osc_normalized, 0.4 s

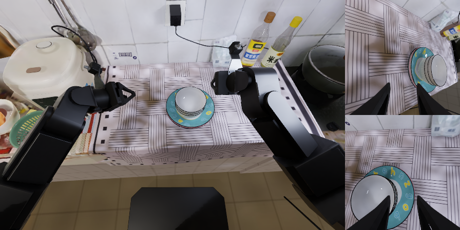R 563 -127 173, 60 23 -76, 17 -97 -16, 39. L 525 175 159, 56 -53 -63, -5 -79 61, 39. Base. Camera 219 27 572, 49 0 -87, 0 -100 -1

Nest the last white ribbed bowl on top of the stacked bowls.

done
